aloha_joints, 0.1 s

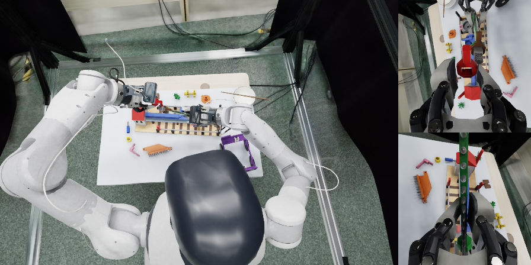R joints 131 55 -137 -103 -45 -36 36, 451 44 227, 27 89 -38, 94 -16 29, 9. L joints -59 -58 78 -94 33 -43 39, 452 162 361, 13 -69 -71, -94 15 -32, 29. Camera 9 16 1235, 33 -2 -94, -5 -100 0
[-1.026, -1.015, 1.354, -1.645, 0.574, -0.745, 0.674, 0.23, 2.283, 0.953, -2.393, -1.795, -0.782, -0.624, 0.623, 0.07]

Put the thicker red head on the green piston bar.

[-1.033, -0.990, 1.366, -1.674, 0.582, -0.730, 0.681, 0.00, 2.283, 0.953, -2.393, -1.795, -0.782, -0.624, 0.623, 0.00]
